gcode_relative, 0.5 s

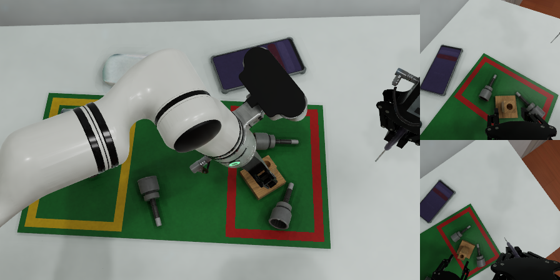R 341 -271 211, 0 0 -100, -61 -80 0, 10. L 367 -104 86, 17 -33 -93, -89 -45 0, 48. Camera 100 -4 763, 42 -4 -91, -9 -100 0

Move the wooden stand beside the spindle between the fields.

T1 G91 G1 X0.0 Y0.0 Z0.0 A0.0 B0.0 C0.0 S0.0
T2 G91 G1 X3.3 Y-6.4 Z-18.8 A0.0 B0.0 C0.0 S46.9
